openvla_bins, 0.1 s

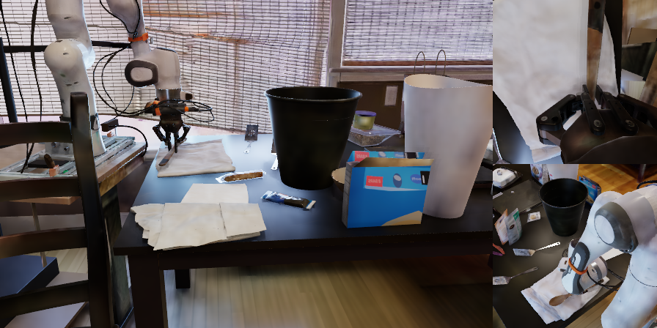R -263 -53 1373, 1 95 32, -100 -1 6, 19. Camera 430, 0 -95 -32

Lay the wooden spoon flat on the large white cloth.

128 128 128 128 128 128 0
